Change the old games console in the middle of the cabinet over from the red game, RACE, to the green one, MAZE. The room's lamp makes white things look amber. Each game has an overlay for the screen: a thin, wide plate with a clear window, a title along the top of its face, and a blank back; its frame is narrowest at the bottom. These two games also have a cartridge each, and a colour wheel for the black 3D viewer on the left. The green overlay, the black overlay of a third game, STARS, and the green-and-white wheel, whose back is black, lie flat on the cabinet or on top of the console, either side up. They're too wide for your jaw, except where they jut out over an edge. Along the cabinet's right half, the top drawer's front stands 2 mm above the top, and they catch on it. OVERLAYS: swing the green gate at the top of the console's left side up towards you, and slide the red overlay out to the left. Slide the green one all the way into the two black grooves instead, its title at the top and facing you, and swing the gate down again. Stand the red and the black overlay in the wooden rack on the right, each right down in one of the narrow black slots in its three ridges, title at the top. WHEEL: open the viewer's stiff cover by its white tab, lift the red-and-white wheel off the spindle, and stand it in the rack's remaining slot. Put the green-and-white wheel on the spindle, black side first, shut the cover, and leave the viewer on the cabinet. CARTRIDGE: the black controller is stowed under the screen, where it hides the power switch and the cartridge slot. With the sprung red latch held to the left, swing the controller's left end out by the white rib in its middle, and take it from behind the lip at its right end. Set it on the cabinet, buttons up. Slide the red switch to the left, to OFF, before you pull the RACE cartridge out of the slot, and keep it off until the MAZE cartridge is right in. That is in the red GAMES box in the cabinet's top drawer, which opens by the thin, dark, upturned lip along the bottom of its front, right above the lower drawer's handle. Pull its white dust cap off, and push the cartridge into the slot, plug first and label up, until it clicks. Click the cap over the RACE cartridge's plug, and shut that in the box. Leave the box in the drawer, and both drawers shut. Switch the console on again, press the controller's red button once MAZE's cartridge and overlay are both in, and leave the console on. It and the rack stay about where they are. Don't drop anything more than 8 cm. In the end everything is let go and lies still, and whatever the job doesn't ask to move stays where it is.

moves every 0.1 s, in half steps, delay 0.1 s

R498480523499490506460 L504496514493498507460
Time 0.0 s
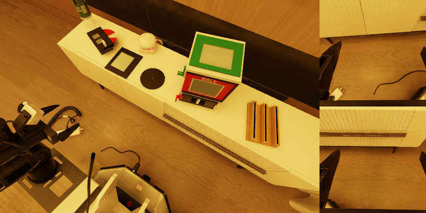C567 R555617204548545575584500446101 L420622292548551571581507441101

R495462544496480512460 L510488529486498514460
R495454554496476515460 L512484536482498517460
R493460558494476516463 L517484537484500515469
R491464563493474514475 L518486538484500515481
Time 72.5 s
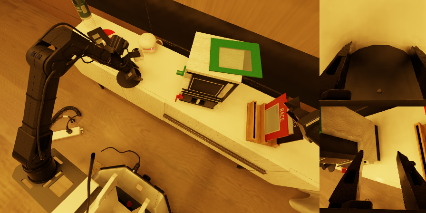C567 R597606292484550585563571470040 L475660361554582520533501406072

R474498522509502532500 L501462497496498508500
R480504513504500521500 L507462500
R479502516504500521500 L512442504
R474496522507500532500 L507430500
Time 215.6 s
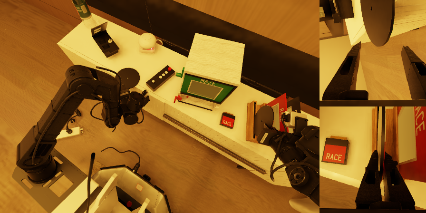C567 R597632284521567571596499472004 L456659340471538588511593464050

R499516498 L485514539
R499518498501500502497 L490516540
R497514499 L491510530502500499460
R497510499 L496502512502500499460
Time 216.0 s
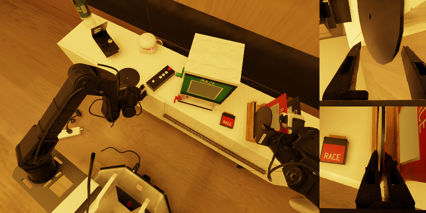C567 R597635284521567571596499472004 L452662347470537588511593464036

R497504499 L503498501501500497465
L502500499499500498483
L504510495497504502487
L504514495495504503488
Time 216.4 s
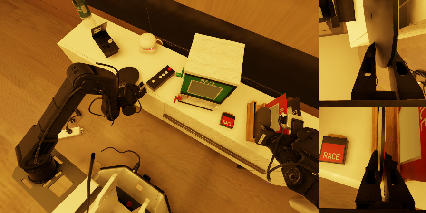C567 R597635284521567571596499472004 L453660348469536588514593467013

L504516495495504503488
L503518493495504503489
R499502498500500500519 L503518493494506502490
R499502498500500500519 L503518493494506502490
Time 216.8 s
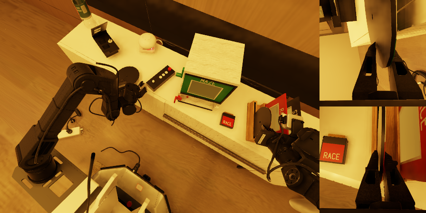C567 R597635284521567571596499472009 L453659348469535588514594468012

R502500499500500500513 L503518493493506504490
L503518493493506504490
L503518493494506502490
L503518493494506502490
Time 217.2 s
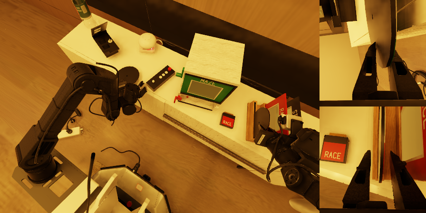C567 R596636284520567571596500473021 L453659348469535588514594468012

L503518493495506503490
L503500491493506504490
L504482488493506504490
R492468469 L503452491493504504490
R484434439 L503438491494504502493
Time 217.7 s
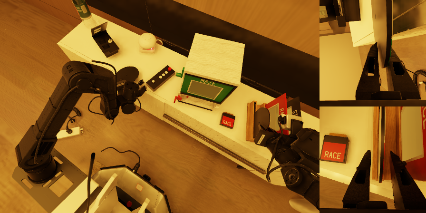C567 R596635282520568571596500473021 L452654348469536588513593467005

R470436433494494492500 L506444498502500489500
R461454444492488484500 L507450510511492473500
R450502464483484485540 L507470514514488467500
R442538478478480485540 L505484516515488468497
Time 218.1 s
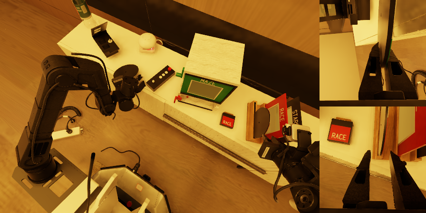C567 R590628271522571567597490479036 L453647348470537588525592470004

R455536494486484493540 L504492514510492479497
R453542495484482494540 L503496512510492479497
R451550494482478488534 L504494514513488472497
R455542497486482493517 L505496511510492479497
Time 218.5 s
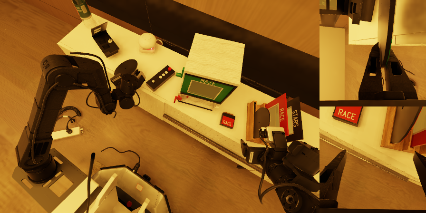C567 R582636269520577561598480493097 L454646351470535589542588480004

R452546496484482494504 L506494513510492479497
R448550498482476491500 L504494514513488472497
R454542499487480494500 L503494512510492479497
R451546499486480493500 L503494512510492479497
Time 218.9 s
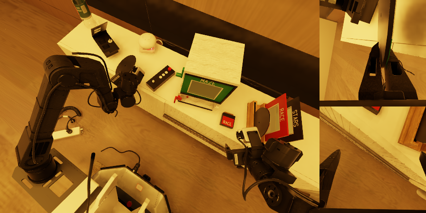C567 R574644269517582555596474508100 L454645353470533589555583488004

R448550501483476489500 L505494516513488472497
R453540502487480494500 L506494513510492479497
R453544502487480494500 L506492513510492479497
R448550505485474488500 L504492514515488471497
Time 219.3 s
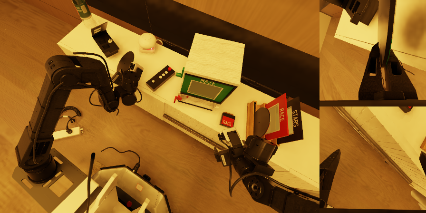C567 R567651269516585550593469522100 L455645355469532590566575496004

R456540505488480493500 L503494512511492481497
R453544505488480493500 L503494512511490481497
R451550509487474487500 L502494513513488472497
R458538509490478492500 L502492513510490479497
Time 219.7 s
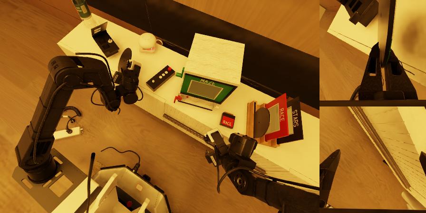C567 R559659270517588545584464540100 L456644357468529590579561508004

R455544508488478493500 L502494513511492481497
R453550512487474487500 L505494516516488473497
R460540512490480492500 L503496512511492481497
R456546510489480491500 L503494512511492481497
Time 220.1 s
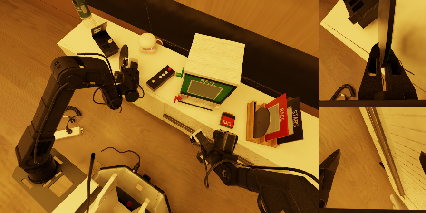C567 R551668272516590540575463555100 L456644359466527590585550517004

R456552513487474484500 L503492515515488471497
R458540513490480492500 L503494512510492479497
R459548510488480493500 L503492512511492481497
R459554515487474484500 L504494517516488473497
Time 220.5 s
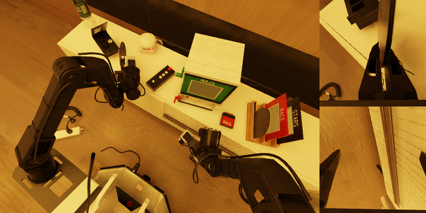C567 R545675274518592536563461567100 L457643361465526590590534525004

R466542513492480491500 L503494512511490481497
R469554511491484494500 L503494512513492480497
R481562518492484491500 L504492517517488472497
R495570525496490493500 L503494519520486468497
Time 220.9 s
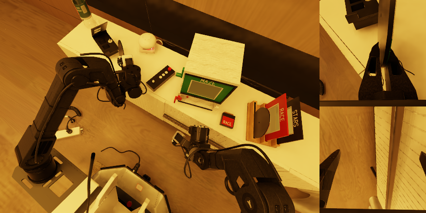C567 R541684278521592534551460577100 L457643364462523590592516535004

R503572519 L504494521520486468497
R508546512 L506494520520488468497
R507522503 L506492520520488468497
R502506499 L503492519520486468497
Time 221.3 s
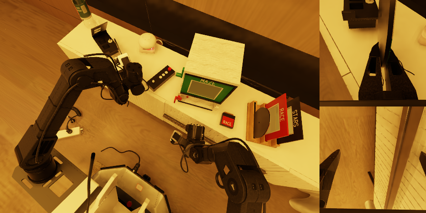C567 R541693280522592532549461578100 L458642368459520589590490543004

L503492519520486468497
L503494519520488468497
L503494519521488470497
L503494519521488470497
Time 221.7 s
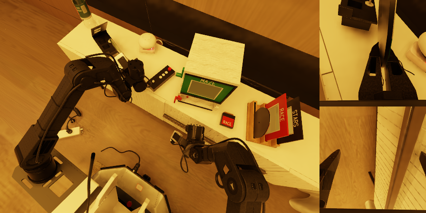C567 R541693280521592532549461578100 L459641371456517588581465548004

L504494521521488470497
L504494521521488470497
L503494519521488470497
L502494518521488470497
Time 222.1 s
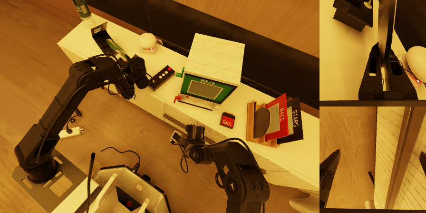C567 R541693280521592532549461578100 L459641375452515586567442547004

L505494518521488470497
L503494519521488470497
L503494519522488468497
L502492518523488470497
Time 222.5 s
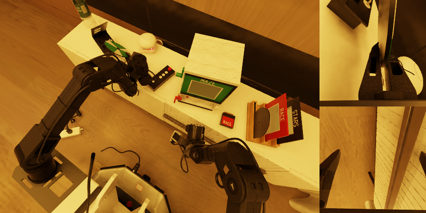C567 R541693280521592532549461578100 L460640378448513584548423542004

L502492518523490470497
L502494518523490470497
L502492518523490470497
L502494518523490470497
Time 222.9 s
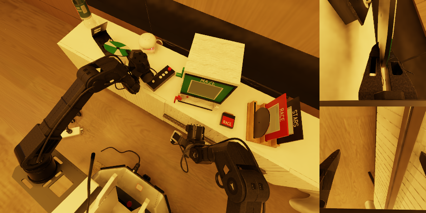C567 R541693280521592532549461578100 L460640381445511583529409531004

L501492516523490470497
L501492516523490470497
L501492516523490470497
L493496529523492473497
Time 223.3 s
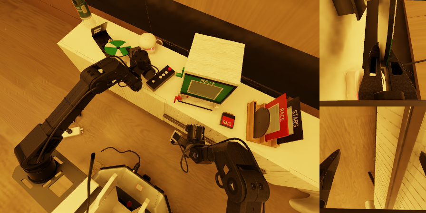C567 R541693280521592532549461578100 L460639384441510580507402517004

L482498541522492476497
L466498554513494487497
L460498555504498495497
L467494544
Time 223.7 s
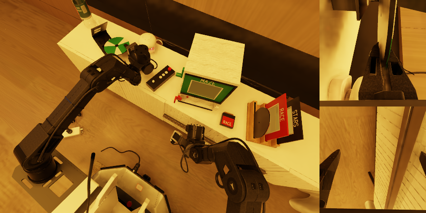C567 R541693280521592532549461578100 L455642393440509579496400508004

L473490535
L477492530
L479498526
L483498518
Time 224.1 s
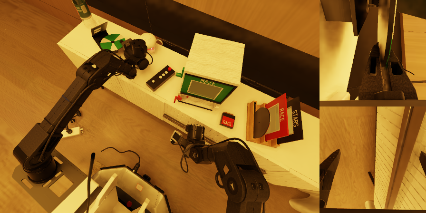C567 R541693280521592532549461578100 L450642399439509579496400508004

L488498515
L490500514
L488498515
L490496514
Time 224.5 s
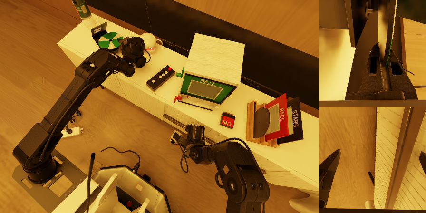C567 R541693280521592532549461578100 L448642401439509579496400508004

L492496513
L491498511
L491498511
L496498508
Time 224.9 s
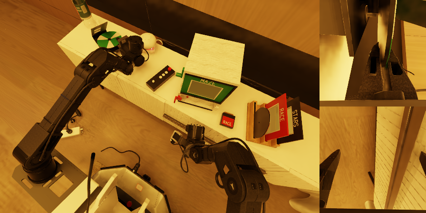C567 R541693280521592532549461578100 L446643403439509579496400508004

L499494503
L503494501
L503496501
L501496502
L503494501
L503494501
L501494502
L501494502
L503494501
L503494501
L501496502
L503496501
L501494502
L501494502
L501494502
L503494501
L501494502
L501496502
hold
L501496502
L501496502
L500494500
L500496500
hold
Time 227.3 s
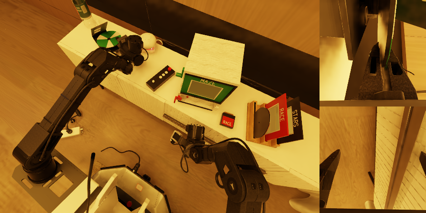C567 R541693280521592532549461578100 L445643404439509579495400508004

L502500506
L502504511
L501502509
L501506509
L502506511
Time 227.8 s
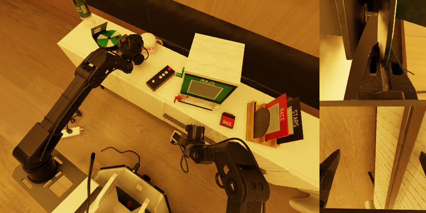C567 R541693280521592532549461578100 L446643406439509579495400508004

L501504509
L499506506
L498508501
L496506501
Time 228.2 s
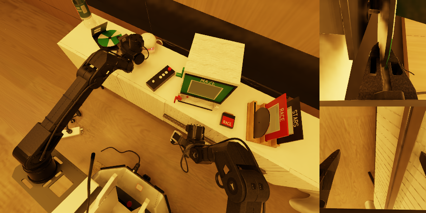C567 R541693280521592532549461578100 L446644407439509579495400507004

L491502501
L488502503
L487504502
L489506502
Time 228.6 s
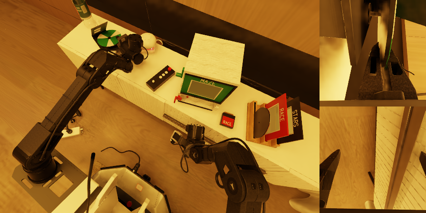C567 R541693280521592532549461578100 L445644407440509579495400507004

L492508503
L501506502
L508508497
L509508496
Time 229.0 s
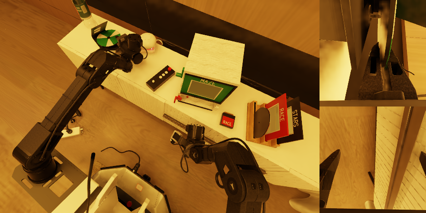C567 R541693280521592532549461578100 L444644408439508579494400506004

L511508495
L516508495
L513506491
L507504488
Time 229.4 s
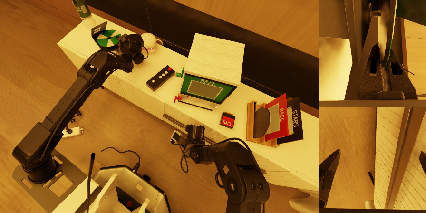C567 R541693280521592532549461578100 L445644407438508578495400506004

L502502492
L496500498
L494496502
L493496500
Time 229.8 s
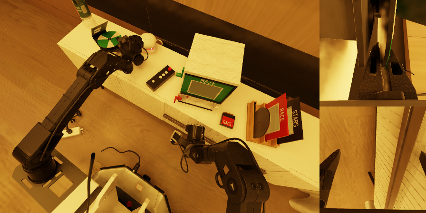C567 R541693280521592532549461578100 L445645407439509579495400508004

L488496501
L496500501
L503502501
L507504500
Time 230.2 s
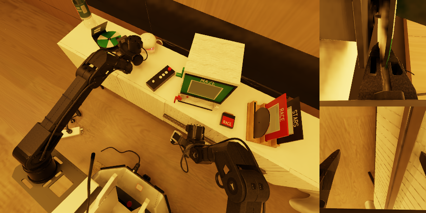C567 R541693280521592532549461578100 L445645407440509579495400507004

L509506499
L504506499
L502506499
L502504499
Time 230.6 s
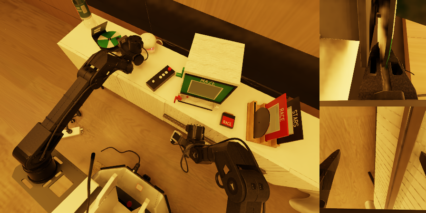C567 R541693280521592532549461578100 L445646407439509579495400507004

hold
hold
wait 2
R506510508
R509518518
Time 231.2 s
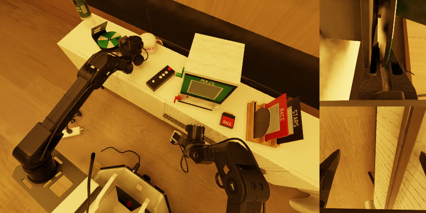C567 R541693281521592533549461578100 L445646407439509579495400507004

R509526513 L502500499500500500523
R503536501 L502500499500500500523
R502536499 L502502499500500500516
R503536498
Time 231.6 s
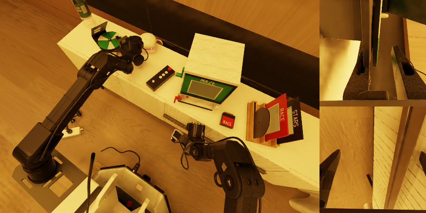C567 R542698283521592533549461578100 L445646407439509579495400507026

R502532496 L518500476
R501532494 L536500452
R499522496 L545486441
R498512497 L543466445
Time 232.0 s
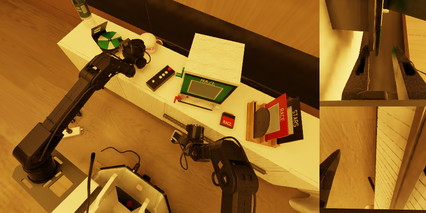C567 R542702283522592533549460578100 L450646400439509579496400508026

R498508497 L524464467
R485510477 L507460481495510503500
R471510457 L495456484484518513500
R458508437 L481456486483520514517
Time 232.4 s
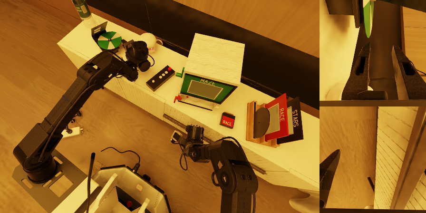C567 R541702280522592534548460578102 L454639395445511583500401513026

R451508427 L473462489486520512517
R456510433 L470480491486516512508
R456510433 L469486489485514510500
R453512428 L472484490485518510500
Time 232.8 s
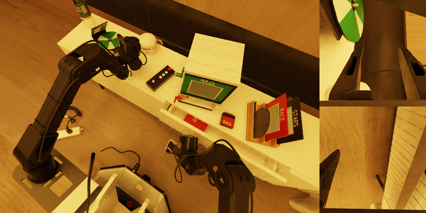C567 R534702269522592534548460578102 L451634393456516588509403522042

R450512425497500502500 L469478489487518509500
R449512423 L466480489486518512500
R448512422 L465482487484518513500
R450512425 L466484489488516510500
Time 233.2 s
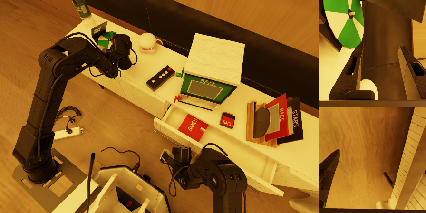C567 R527702258522591534548459578102 L446631391468522592519406529042

R449512423495500503500 L478488493493508504500
R449514419493500504500 L488496496
R449512423493498504500 L495500496
R452512424492498503500 L496500498
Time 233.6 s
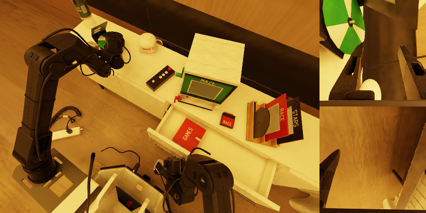C567 R520702246522592534549460577102 L443629391471524592523408531042

R453512421491498504500
R464512442492498503500
R478512464492496503500
R489482483495496503500
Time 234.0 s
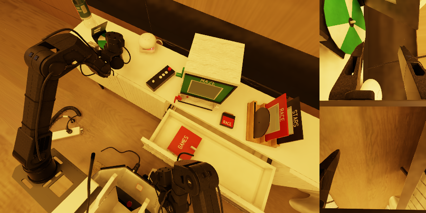C567 R515702238522592532550461577102 L443629391471524592523408532042

R493452490495496503500
R493456490496496501500
R489446491
R487436484
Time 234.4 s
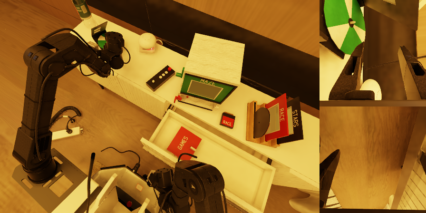C567 R514695237520593530551464578102 L443629391471524592523408532042

R483428478
R487422492501496504500
R491418501
R498416508
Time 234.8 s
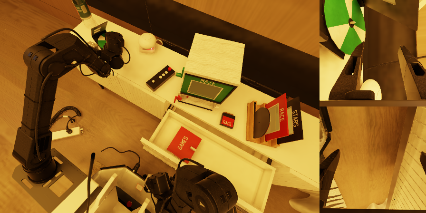C567 R512682233519594528549466580102 L443629391471524592523408532042

R496414512502500503500
R496414512
R497416514503500505500
R498416516502500506500
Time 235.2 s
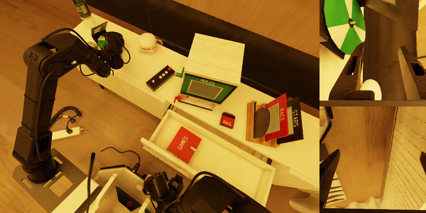C567 R512668233519595526550468581102 L443629391471524592523408532042

R499416517500500507500
R499420520501500509500
R510444541498500516500
R522466562494500521500
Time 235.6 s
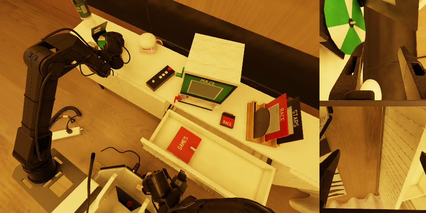C567 R512655236512597523549474583102 L443629391471524592523408532042

R536478572494506521500
R540488572493504519460
R540494572491502518460
R538498568491504518464
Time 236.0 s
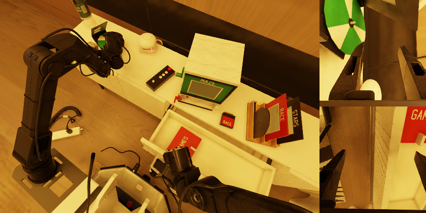C567 R518651250496598518552487585068 L443629391471524592523408532042

R538502568492504517483
R536508565490502514493
R534510562491502511500
R522512541494502506500
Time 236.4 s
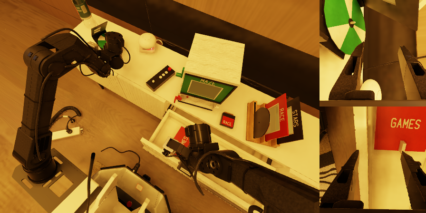C567 R523651263485598513553497585051 L443629391471524592523408532042

R517518529
R512518526
R513518527497500502500
R510516522
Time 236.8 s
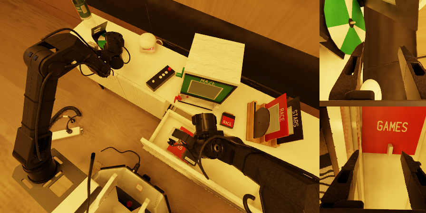C567 R526653269483598512553499585051 L443629391471524592523408532042

R508516516
R506514513
R505512511
R505510511
